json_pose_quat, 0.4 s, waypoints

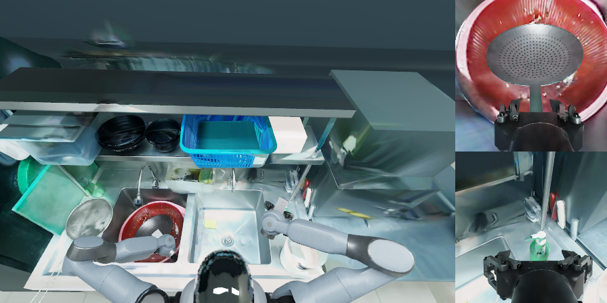R 441 -292 543, 57 -35 -74, -51 -86 0, 102. L 345 364 177, 24 25 -94, 73 -69 0, 61. Camera -42 4 1516, 67 -1 -74, 1 -100 3
{"right": {"position": [0.441, -0.292, 0.543], "rotation": [0.097, 0.899, -0.249, 0.346], "gripper": 0.102}, "left": {"position": [0.345, 0.364, 0.177], "rotation": [0.067, -0.904, -0.390, -0.160], "gripper": 0.061}}

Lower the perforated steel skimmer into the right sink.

{"right": {"rotation": [0.098, 0.900, -0.249, 0.345], "gripper": 0.103}, "left": {"position": [0.351, 0.370, 0.155], "rotation": [0.069, -0.902, -0.396, -0.158], "gripper": 0.020}}
